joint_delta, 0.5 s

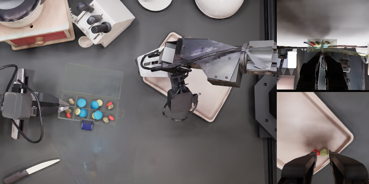R joints -12 14 26 -2 52 -113, 99 -123 21, 0 -1 -100, -20 98 -1, 21. L joints 4 10 70 11 -54 -1, -4 114 37, -9 -90 -44, 99 -10 0, 0. Camera -2 19 702, 4 -12 -99, -1 -99 12

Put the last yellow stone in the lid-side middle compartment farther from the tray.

R495522503504484498499 L503504508501513498499
